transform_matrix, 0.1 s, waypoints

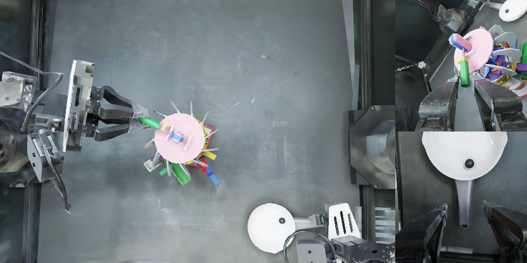R -192 -263 79, -7 22 -97, 99 14 -3, 45. L 41 98 283, -14 -91 -38, -64 38 -67, 11. Camera -4 6 721, 6 0 -100, 0 -100 0
right matrix: -0.132 0.989 -0.065 -0.192 0.966 0.143 0.215 -0.263 0.222 -0.034 -0.974 0.079; gripper: 0.045
left matrix: -0.760 -0.635 -0.136 0.041 -0.152 0.378 -0.913 0.098 0.632 -0.674 -0.384 0.283; gripper: 0.011

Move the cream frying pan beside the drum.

right matrix: -0.119 0.991 -0.064 -0.190 0.969 0.130 0.211 -0.264 0.217 -0.037 -0.975 0.077; gripper: 0.046
left matrix: -0.764 -0.631 -0.136 0.040 -0.147 0.377 -0.915 0.095 0.628 -0.679 -0.381 0.281; gripper: 0.000
